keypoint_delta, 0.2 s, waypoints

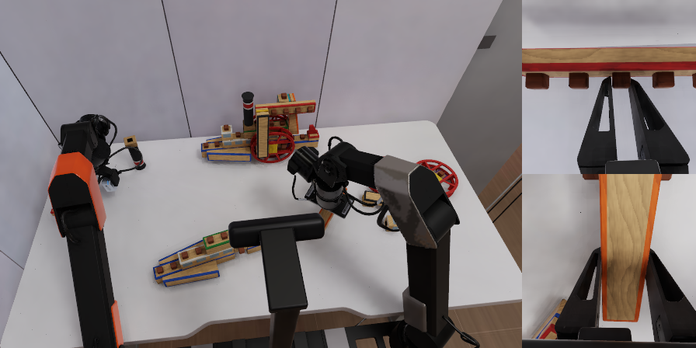R 174 773 502, 17 95 26, 84 1 -55, 31. L -521 768 575, -71 71 0, 1 0 -100, 13. Camera 830, 0 78 62, 100 0 0

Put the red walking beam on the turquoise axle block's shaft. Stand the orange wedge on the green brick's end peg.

R501497499525500485472500519 L501503500498500513499501487
